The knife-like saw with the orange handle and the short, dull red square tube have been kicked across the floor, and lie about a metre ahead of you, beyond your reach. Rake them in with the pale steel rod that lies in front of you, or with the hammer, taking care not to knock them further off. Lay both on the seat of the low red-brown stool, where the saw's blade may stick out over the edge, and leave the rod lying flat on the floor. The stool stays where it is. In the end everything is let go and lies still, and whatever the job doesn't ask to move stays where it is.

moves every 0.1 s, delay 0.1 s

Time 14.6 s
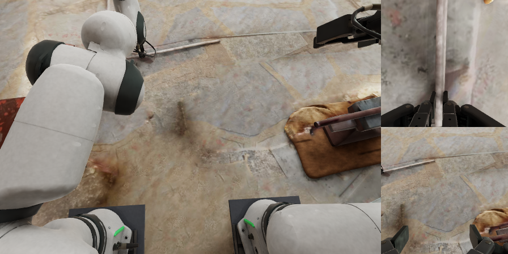C569 R575582328496588548600501505089e570535177 L447713426498599512471488595014e452595311

L514507493499511500490
L511508495499509500490
L510509495499507500490
L509509496499504499490
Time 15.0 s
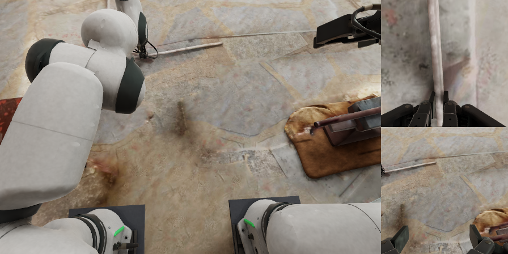C569 R575582328496588548600501505089e570535177 L449713425499599512482488598015e453594311

L508509496
L508509496
L508509496
L508509496
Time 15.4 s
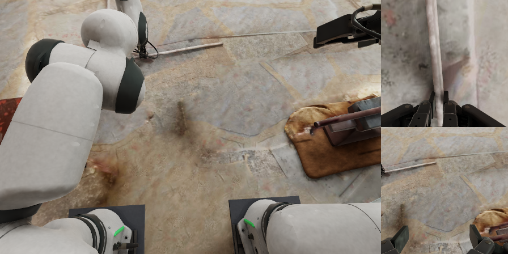C569 R575582328496588548600501505089e570535177 L450713425499599512483488598015e453593311

L508509496
L508509496
L508509496
L507498497500502499490
L506488498501502500490
L502475501503505500490
L495466505504507501490
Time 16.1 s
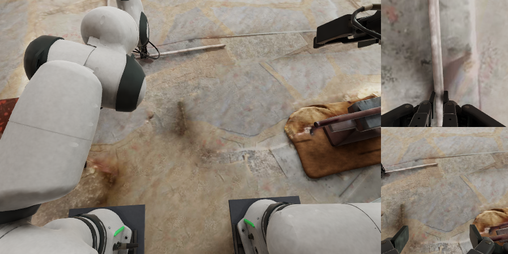C569 R575582328496588548600501505089e570535177 L451711425500599513485487598014e454590311

L489470506504510501486
L491480505504512500487
L493489506505514498487
L493489506505516496490
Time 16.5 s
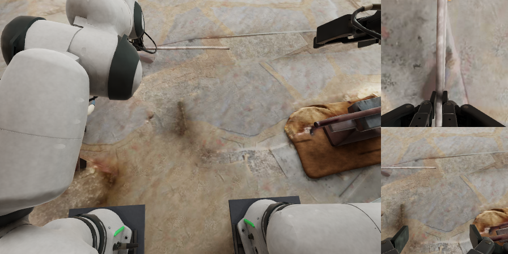C569 R575582328496588548600501505089e570535177 L448701427502598519501481598013e452579311

L493490507504516493490
L494492506503514491490
L498496504501512491490
L501498503500510491490
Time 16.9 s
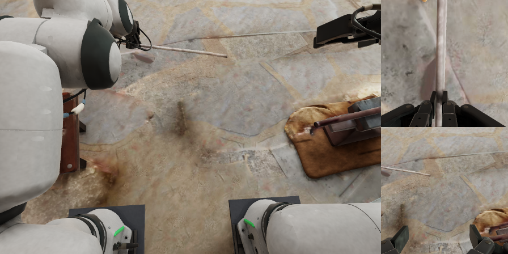C569 R575582328496588548600501505089e570535177 L445698429515596522520476595013e443577312

L504498503499506492490
L502498503499503492490
L502498502499502494490
L502498502499501495490
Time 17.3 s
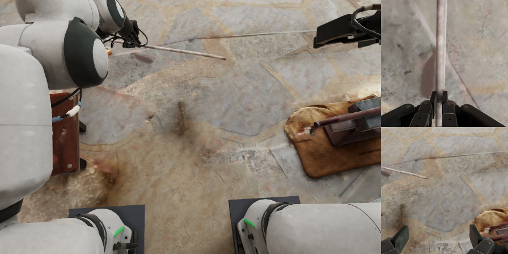C569 R575582328496588548600501505089e570535177 L446698429527595518525475594013e437580312

L502498502
L502498502
L502498501
L502498501
